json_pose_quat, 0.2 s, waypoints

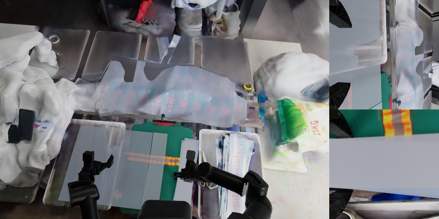R 336 -140 -11, 2 1 -100, -19 -98 -2, 100. L 470 342 127, 77 -20 -60, -22 -97 3, 105. Camera 39 8 1425, 48 -2 -88, -3 -100 1
{"right": {"position": [0.336, -0.140, -0.011], "rotation": [0.008, -0.995, 0.098, -0.009], "gripper": 0.100}, "left": {"position": [0.470, 0.342, 0.127], "rotation": [0.065, 0.890, -0.093, 0.441], "gripper": 0.105}}

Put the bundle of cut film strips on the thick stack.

{"right": {"position": [0.336, -0.139, -0.010], "rotation": [0.004, -0.995, 0.097, -0.009], "gripper": 0.088}}
